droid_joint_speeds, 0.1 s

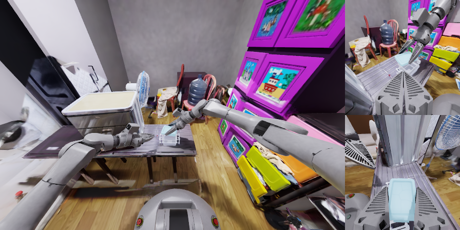R joints 7 -33 -66 -80 31 -35 45, 604 64 115, 17 68 -72, 97 -23 1, 92. L joints 68 40 -11 -126 -23 42 -39, 513 169 140, 61 -60 -53, -70 -71 0, 0. Base. Camera 46 27 658, 81 0 -58, 0 -100 -1

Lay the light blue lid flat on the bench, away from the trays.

[-0.14, 0.00, 0.21, -0.27, 0.18, -0.44, -0.54, 0.35, 0.00, 0.00, 0.00, 0.00, 0.00, 0.00, 0.00, 1.00, 0.000, 0.000, 0.00]
